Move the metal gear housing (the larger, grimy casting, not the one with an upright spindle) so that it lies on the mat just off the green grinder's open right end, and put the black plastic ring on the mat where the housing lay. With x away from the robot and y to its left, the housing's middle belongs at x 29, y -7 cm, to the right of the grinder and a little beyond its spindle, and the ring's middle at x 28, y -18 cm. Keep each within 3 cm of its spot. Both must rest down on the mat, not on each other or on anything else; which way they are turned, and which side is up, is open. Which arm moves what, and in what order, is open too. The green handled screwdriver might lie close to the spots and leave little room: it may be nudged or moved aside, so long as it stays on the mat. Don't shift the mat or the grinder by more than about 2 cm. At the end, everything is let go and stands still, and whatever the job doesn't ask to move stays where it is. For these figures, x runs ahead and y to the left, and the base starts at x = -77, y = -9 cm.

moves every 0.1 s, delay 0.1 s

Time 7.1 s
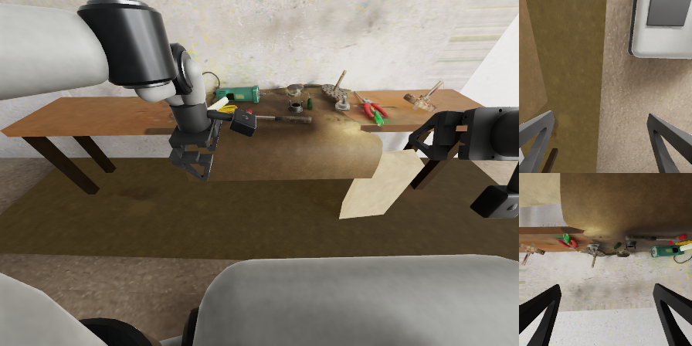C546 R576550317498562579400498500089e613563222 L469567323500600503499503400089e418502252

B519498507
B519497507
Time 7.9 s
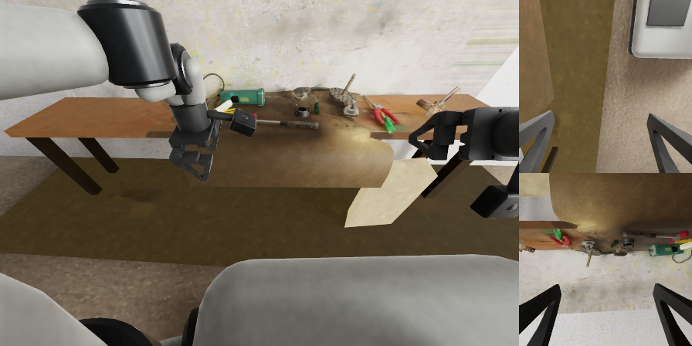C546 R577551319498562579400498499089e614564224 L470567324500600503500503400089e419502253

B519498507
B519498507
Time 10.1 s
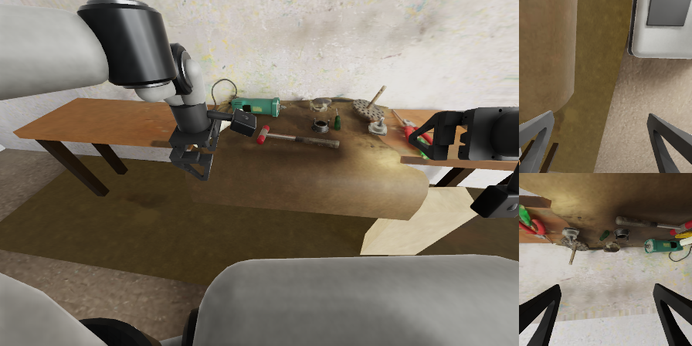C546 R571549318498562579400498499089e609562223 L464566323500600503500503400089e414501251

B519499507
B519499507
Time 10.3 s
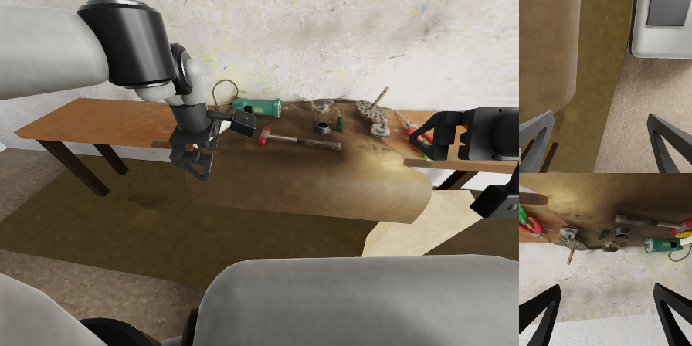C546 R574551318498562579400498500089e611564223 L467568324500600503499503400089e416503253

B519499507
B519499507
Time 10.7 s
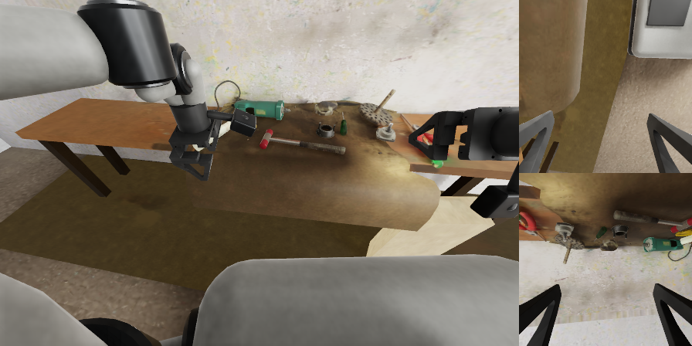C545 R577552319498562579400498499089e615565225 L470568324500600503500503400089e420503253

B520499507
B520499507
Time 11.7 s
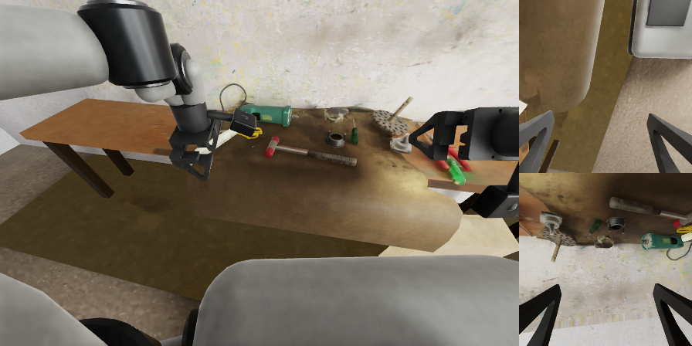C546 R577549318497562578400498498089e615563223 L470566322500600503501503400089e420501250

B519499507
B519499507
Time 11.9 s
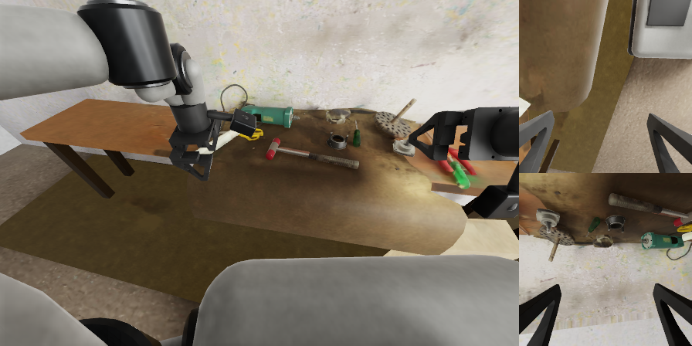C546 R579553317498562578400498499089e617566223 L472569321500600503501503400089e422504250

B519499507
B519499507
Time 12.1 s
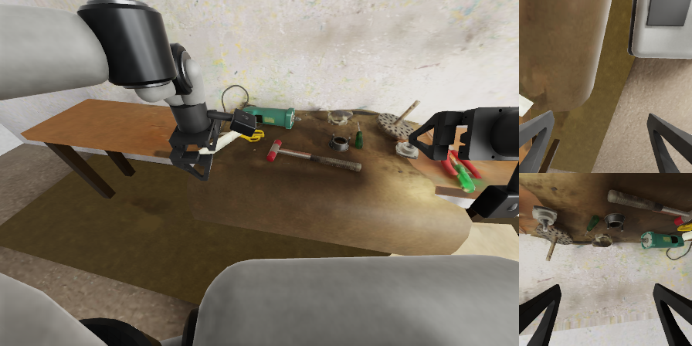C546 R577549317498562578400498499089e615563223 L470566322500600503501503400089e420501250

B519499507
B519499507
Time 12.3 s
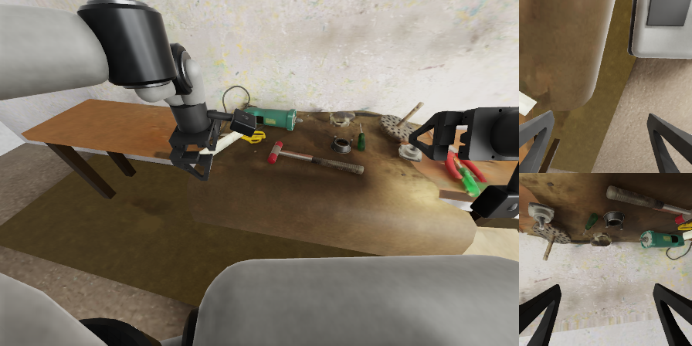C546 R574549319498562579400498499089e611562224 L467566324500600503500503400089e416501253

B520499507
B520499507
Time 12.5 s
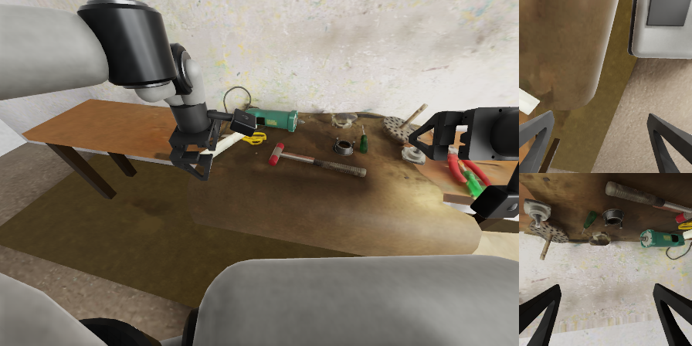C546 R576550319497562578400498498089e614563225 L469567323500600503501503400089e419502251

B520499507
B519499507
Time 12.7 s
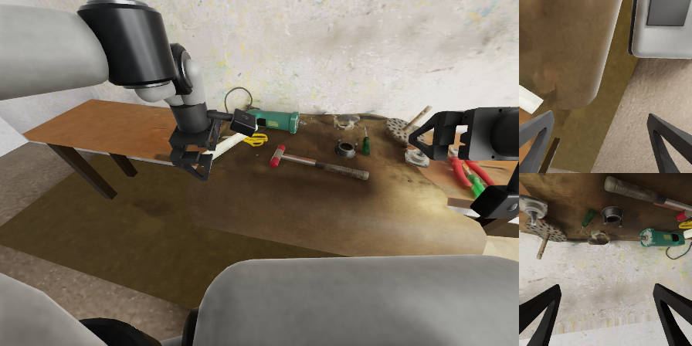C546 R575551318498562579400498500089e612565224 L468568324500600503500503400089e417503253

B519499507
B519499507
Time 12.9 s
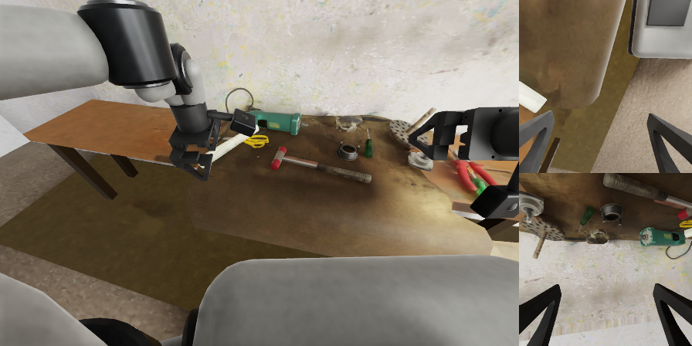C546 R577552318498562579400498499089e614565224 L470569324500600503500503400089e420504252

B519499507
B520499508
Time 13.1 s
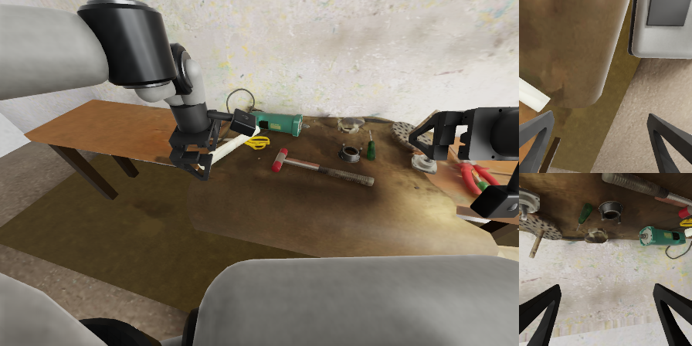C546 R579551315498562579400498499089e616564221 L472568321500600503500503400089e421502250

B520499507
B520499507
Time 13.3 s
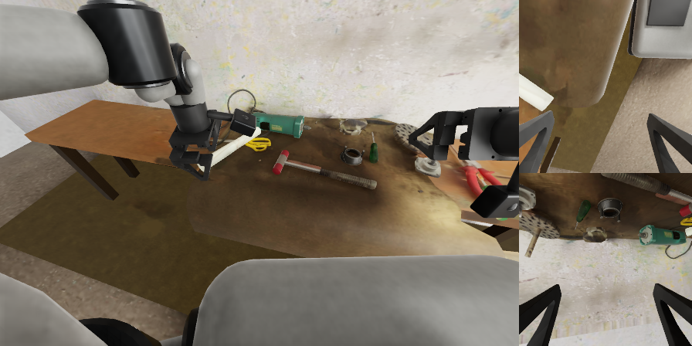C545 R573551319497562578400498498089e611564225 L465567322500600503501503400089e416502250

B519499507
B519499507
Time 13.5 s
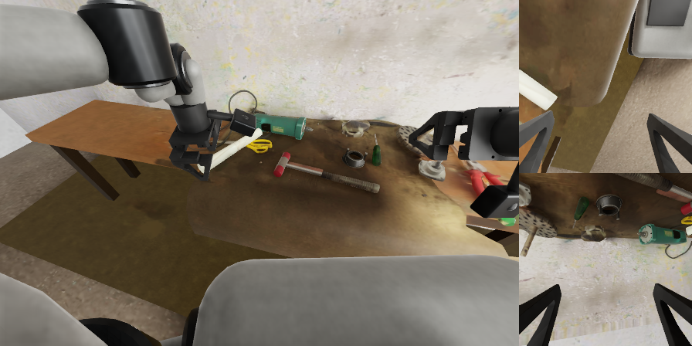C546 R579552316498562578400498499089e617565222 L472569321500600503501503400089e422504249

B519499508
B519499507
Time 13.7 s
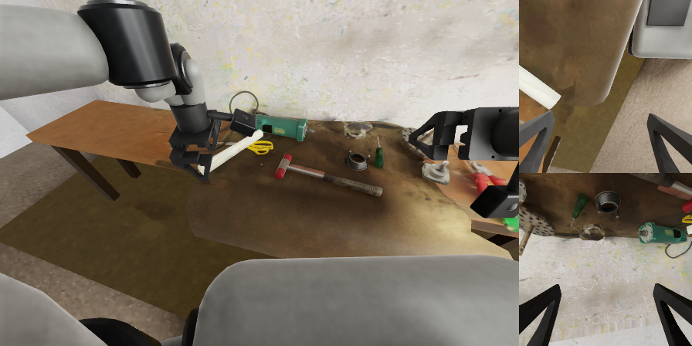C546 R578551317498562578400498499089e615564223 L470568322500600503500503400089e420503250

B519499507
B519499507
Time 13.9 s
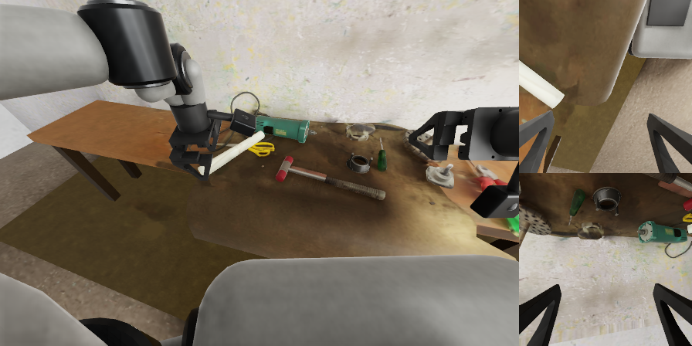C545 R577550320497562578400498498089e615564226 L470567324500600503501503400089e420502252

B519499507
B520499507
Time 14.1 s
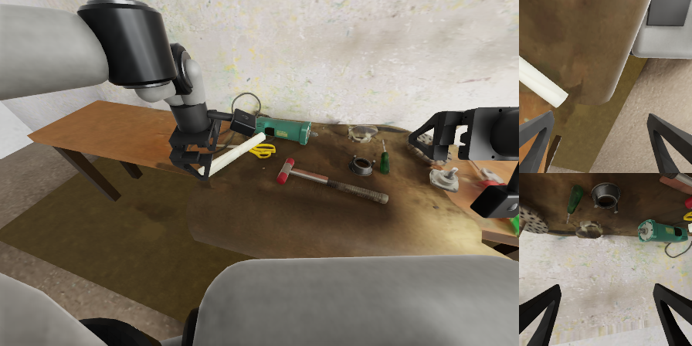C546 R575551321498562579400498499089e612564226 L468568326500600503500503400089e417502255

B520499507
B520499507
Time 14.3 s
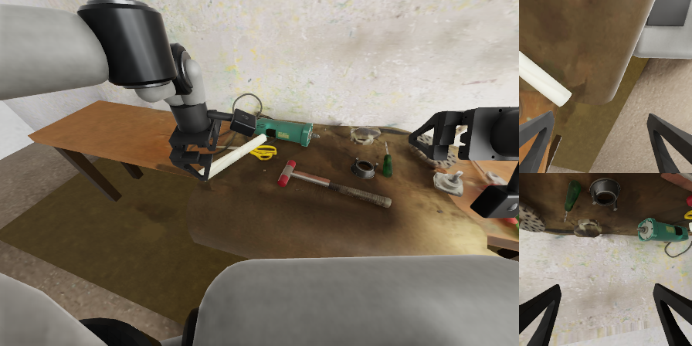C546 R576552320497562578400498498089e614565226 L468568324500600503501503400089e419503252

B520499507
B519498507
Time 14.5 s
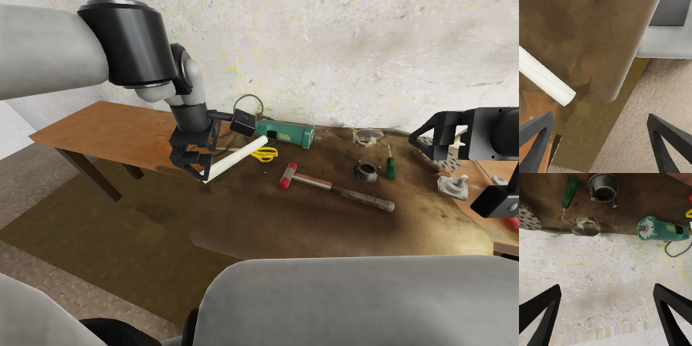C545 R578551319498562579400498500089e614564225 L470568325500600503500503400089e420502254

B519498508
B519498507
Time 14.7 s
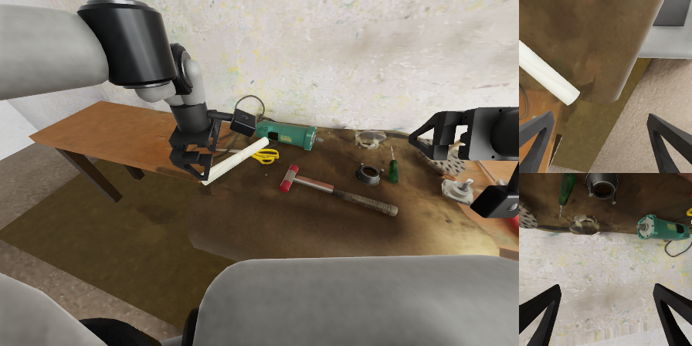C546 R576553324498562578400498499089e613567230 L468570329500600503501503400089e418505257

B519499507
B519499507
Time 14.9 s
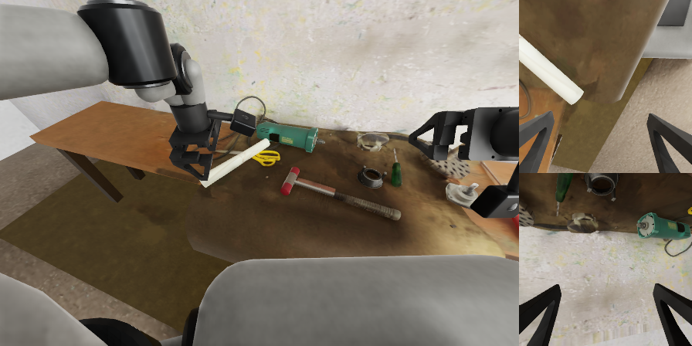C546 R576553323498562579400498499089e613567229 L468570328500600503500503400089e418505257

B519499507
B520499507
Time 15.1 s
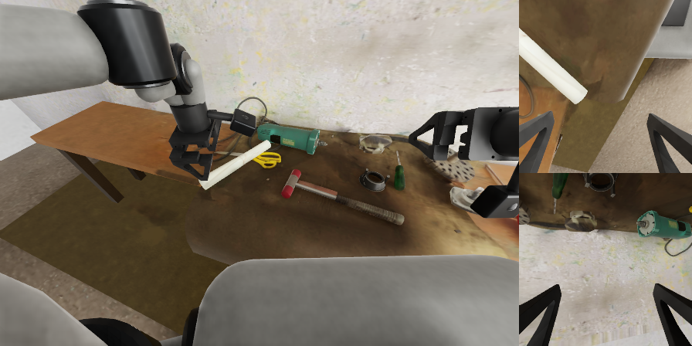C546 R576548314498562579400498499089e613561219 L468565319500600503500503400089e418499247

B515499505
B510500503
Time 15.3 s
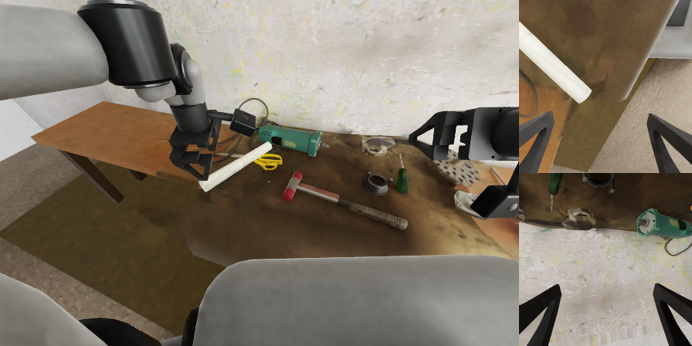C545 R577548321499562579400498500089e613561226 L470565327500600503499503400089e419499256

B505500502
hold
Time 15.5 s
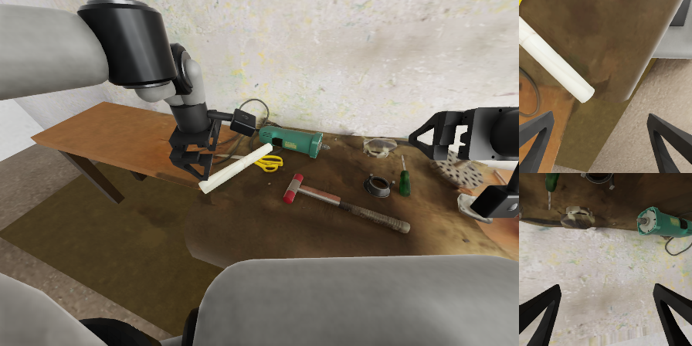C546 R578550320498562579400498499089e615563225 L471566325500600503500503400089e420501254

hold
hold
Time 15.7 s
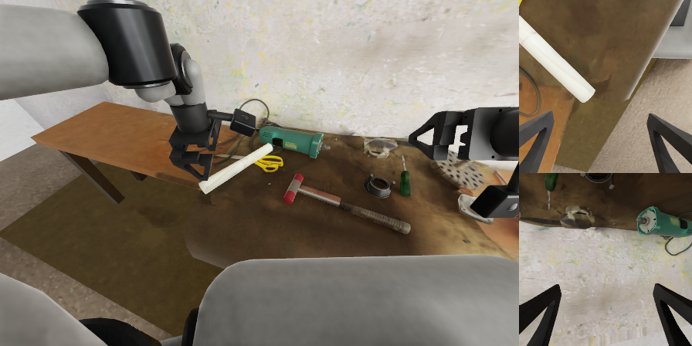C546 R578550320498562579400498499089e615563225 L471566325500600503500503400089e420501253

hold
R504505508498507504478
R507510516495514507478
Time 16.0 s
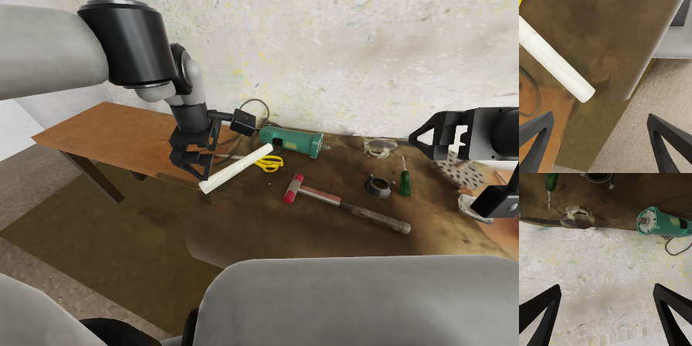C546 R578550320499562579400497501084e615563225 L471566325500600503500503400089e420501253

R508514519493516508490
R506514519493515509500e507498515
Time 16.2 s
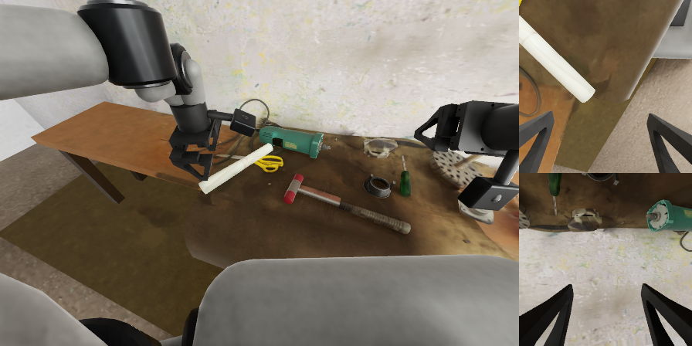C546 R580551323503563577401493510066e616562226 L471566325500600503500503400089e420501253

R507514519493516509500e506500517
R505509519495516508500
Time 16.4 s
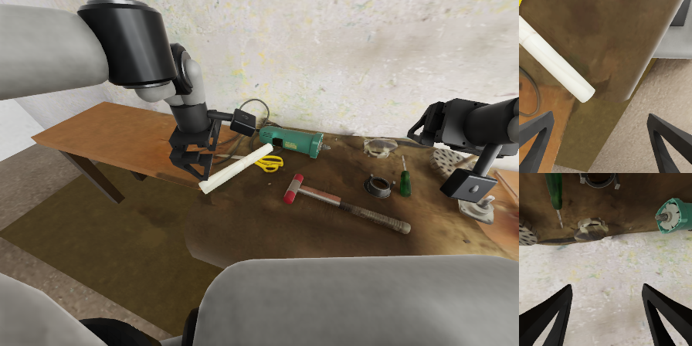C546 R582555328508570571404485525067e618561229 L471566325500600503500503400089e420501253

R507508519495516508500
R506513519494515507500
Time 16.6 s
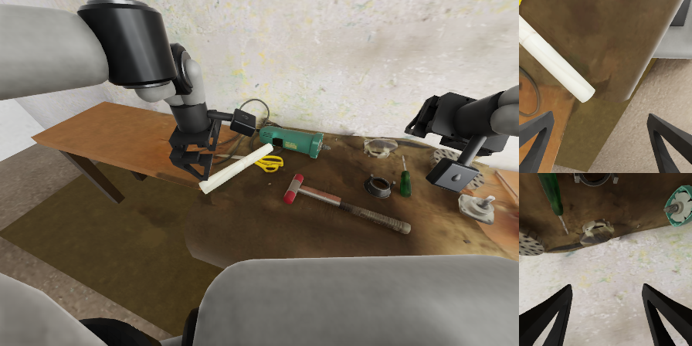C546 R584556331511572569408481534067e618561231 L471566325500600503500503400089e420501253

R508512519494516507500
R507513519494516508500
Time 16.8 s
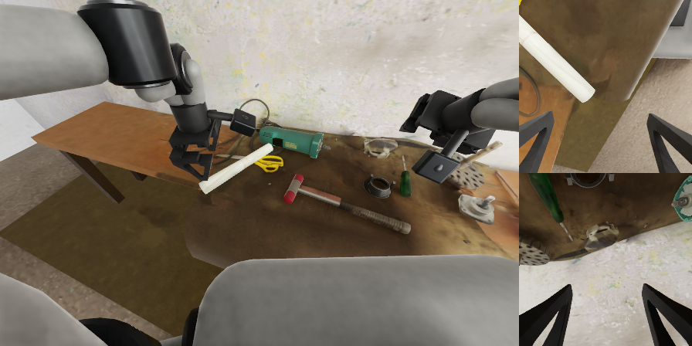C546 R585559336514576563415477547067e620558235 L471566325500600503500503400089e420501253

R509513519494516508500
R509513519493516508500
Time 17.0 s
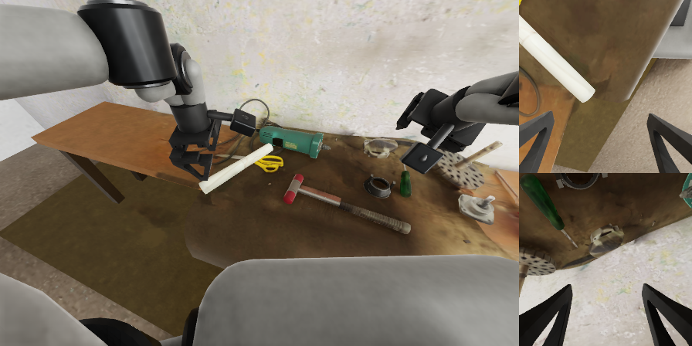C546 R586562340516580558423474558067e621555239 L471566325500600503500503400089e420501253

R509513519493517508500
R508512519494517508500
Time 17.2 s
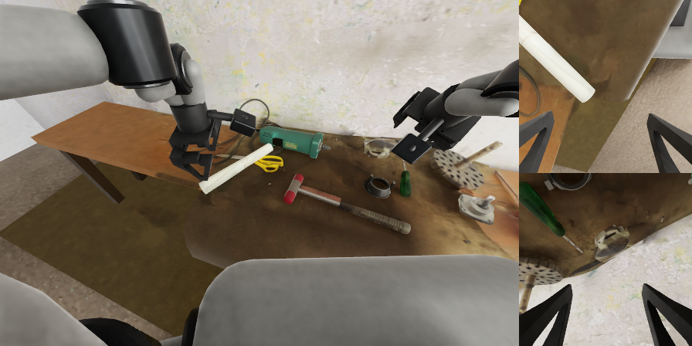C546 R588564344518583552432472568067e622552243 L471566325500600503500503400089e420501253

R508512519494516508500
R508512519493516508500
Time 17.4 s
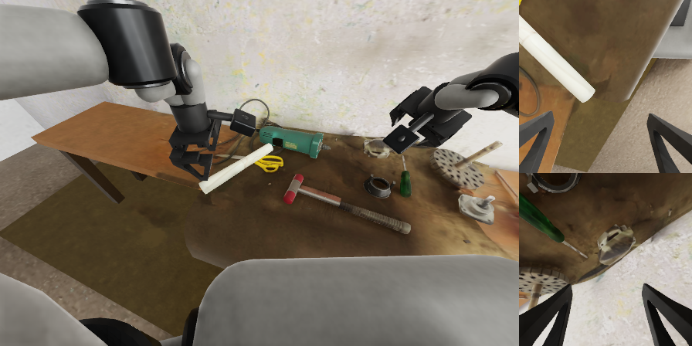C546 R589567348518587547443471577067e623549247 L471566325500600503500503400089e420501253

R508512519493516508500
R506512519493516508500
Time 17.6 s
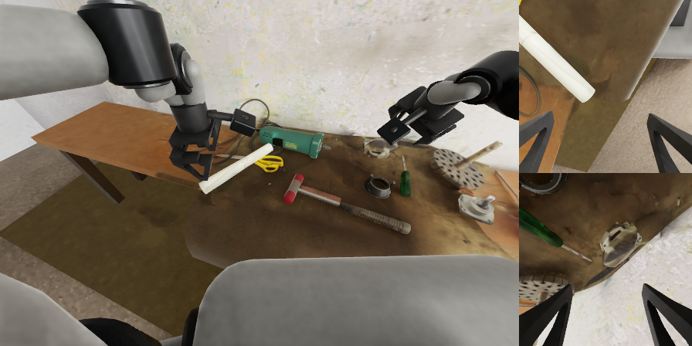C546 R592569352519590540455471584067e623546252 L471566325500600503500503400089e420501253

R506512519494516508500
R506511520494516508500
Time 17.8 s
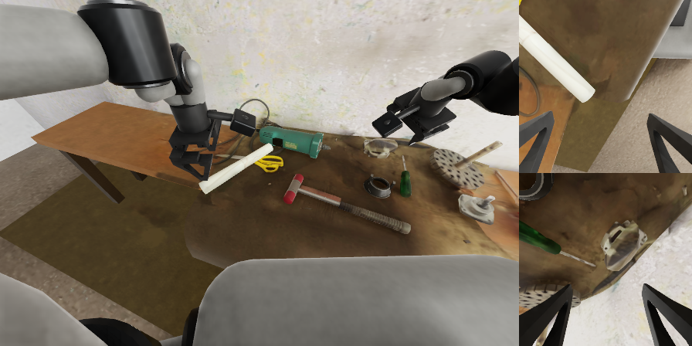C546 R593572355518593534467473591067e623543257 L471566325500600503500503400089e420501253

R506510520494516509500e497469526
R506509521495516509500e495465526
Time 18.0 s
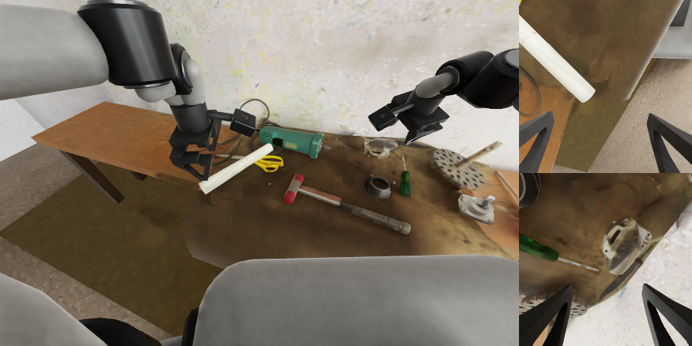C546 R595576359515595526481477595067e622540262 L471566325500600503500503400089e420501254

R504497521498514507500
R502494521499511505500
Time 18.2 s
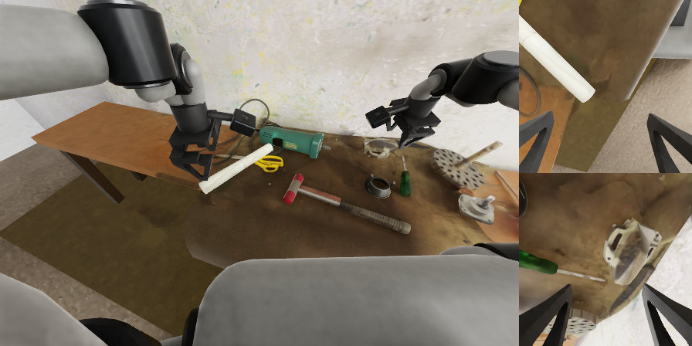C546 R596579362511597520493481598067e621534266 L471566325500600503500503400089e420501254

R505505514497510504500
R502507506497506502500
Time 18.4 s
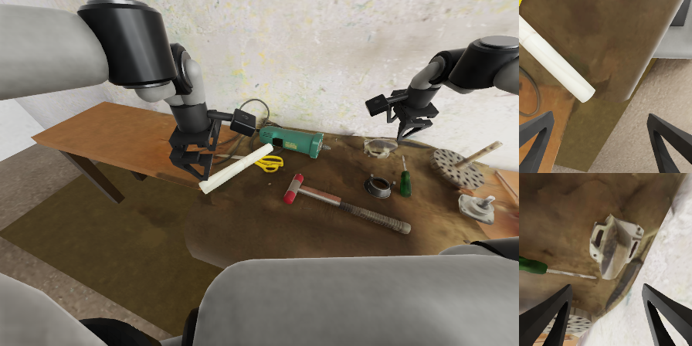C546 R597577366509598519501481598067e619530270 L471566325500600503500503400089e420501254

R502506506498505502500
R503505507498505503500
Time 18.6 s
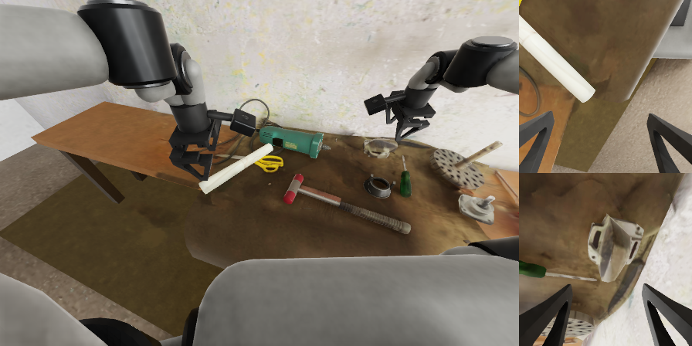C546 R597578367509598517504483598067e618529272 L471566325500600503500503400089e420501254

R504506507498506503500e494488509
R502507505498506503500e494487509
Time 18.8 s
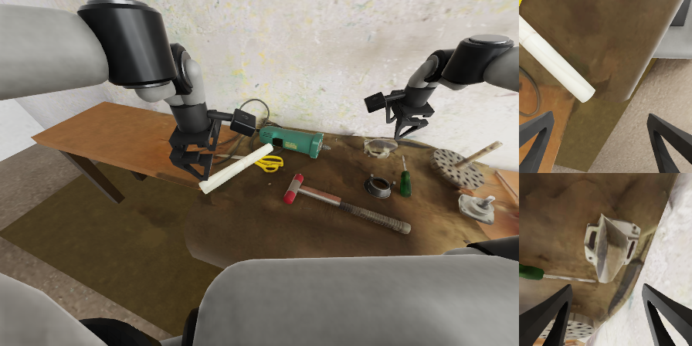C546 R598579369507599515509485598067e617527274 L471566325500600503500503400089e420501254

R502501507499505502500
R502495510500505502500
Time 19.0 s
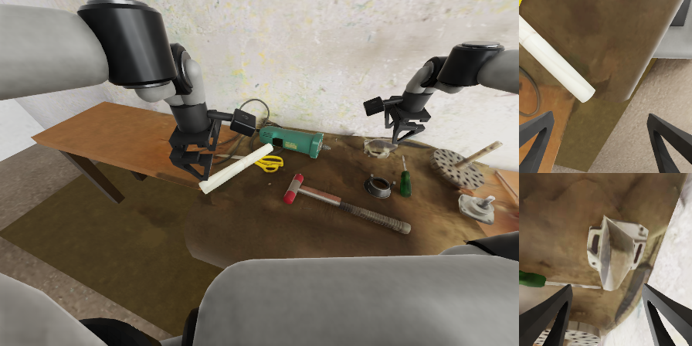C546 R598582369505599512513488598067e616525276 L471566325500600503500503400089e420501254

R502499507500504502500
R501501503
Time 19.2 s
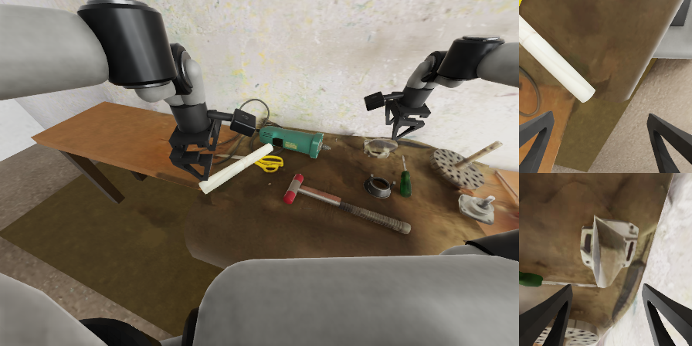C546 R599580371504599512516487598067e615524277 L471566325500600503500503400089e420501254

R500503500
hold
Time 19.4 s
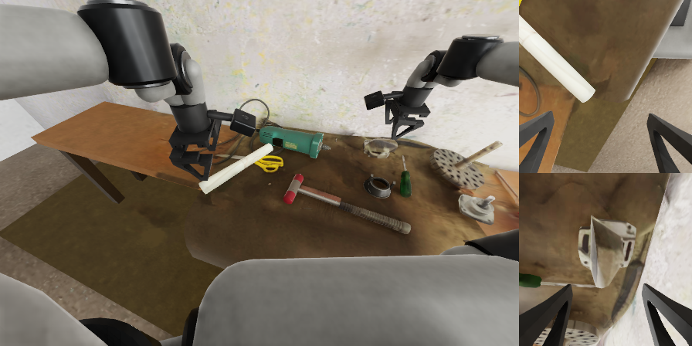C546 R599581371504599512517487598067e615524278 L471566325500600503500503400089e420501254

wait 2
R497512506499501500500
R493520511498502500500
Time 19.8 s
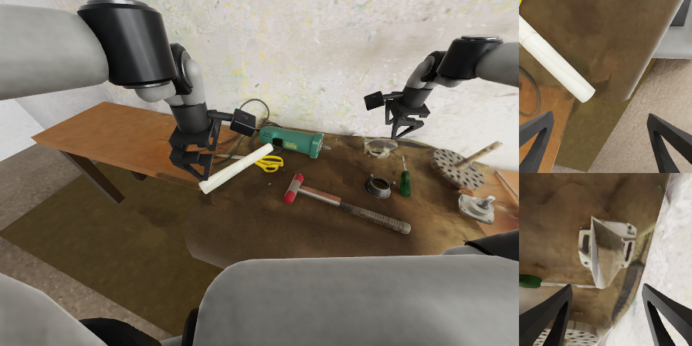C546 R599581372503599512518487598067e614524278 L471566325500600503500503400089e420501254

R492519508
R496516504
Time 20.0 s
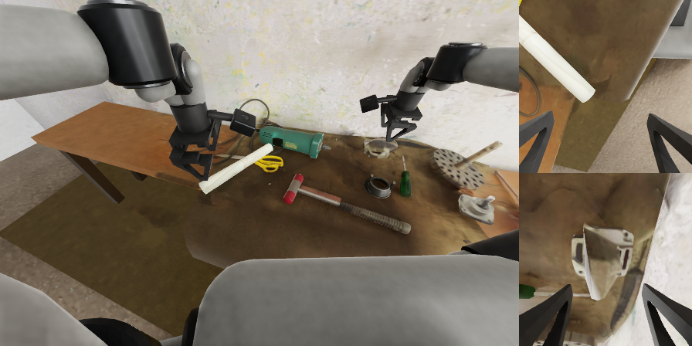C546 R598586374504599510519489598067e613524281 L471566325500600503500503400089e420501254

R499514502
R500514500e498496503
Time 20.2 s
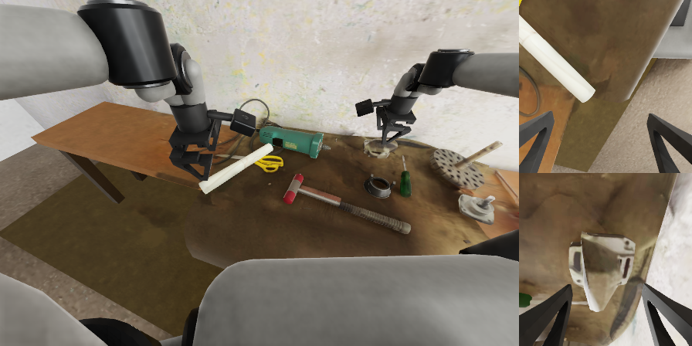C546 R597588375504599510519489598067e612525283 L471566325500600503500503400089e420501254

R499513499e497494503
R499506501
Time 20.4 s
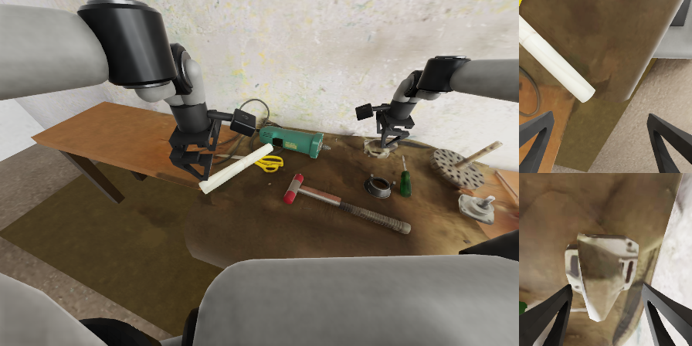C546 R598592375504599510521490597067e612525283 L471566325500600503500503400089e420501254

R495500502
R497502500
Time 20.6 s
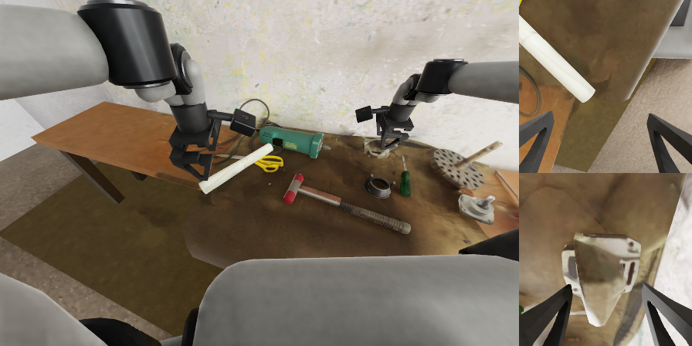C546 R599593375504599510521489597067e611524284 L471566325500600503500503400089e420501254

R497505500
R497507500e497494503
